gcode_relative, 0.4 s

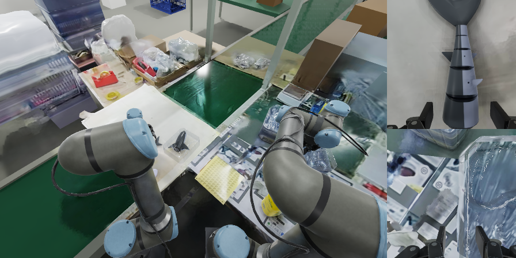R 413 -592 190, 0 0 -100, -7 -100 0, 43. L 487 288 21, -9 11 -99, -80 -61 0, 76. Camera -79 -62 972, 62 2 -78, 4 -100 1

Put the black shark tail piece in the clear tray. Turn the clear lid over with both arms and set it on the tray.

T1 G91 G1 X-0.4 Y0.6 Z-0.2 A0.0 B0.0 C0.0 S0.0
T2 G91 G1 X-0.6 Y-0.5 Z-0.3 A0.0 B0.0 C0.0 S6.7
